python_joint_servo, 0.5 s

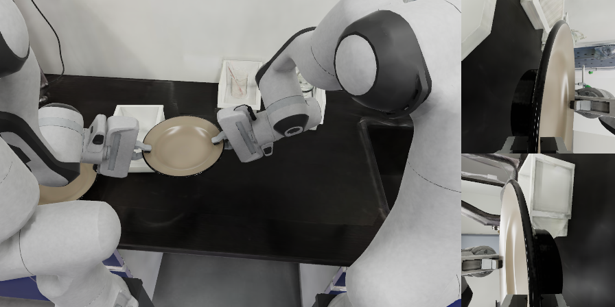R joints 29 17 -2 -135 94 116 -16, 395 56 170, -16 92 -36, 9 -35 -93, 9. L joints 15 -4 4 -163 -81 111 113, 345 248 172, 28 -88 -38, 11 -36 93, 7. Camera -212 -21 811, 66 4 -75, 7 -100 1
right.servo_j([0.508, 0.290, -0.040, -2.359, 1.648, 2.022, -0.282])
right.gripper.move(0.009)
left.servo_j([0.256, -0.065, 0.067, -2.838, -1.418, 1.929, 1.966])
left.gripper.move(0.007)

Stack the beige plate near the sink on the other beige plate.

right.servo_j([0.513, 0.283, -0.041, -2.365, 1.660, 2.028, -0.282])
right.gripper.move(0.033)
left.servo_j([0.255, -0.065, 0.059, -2.837, -1.418, 1.928, 1.966])
left.gripper.move(0.000)
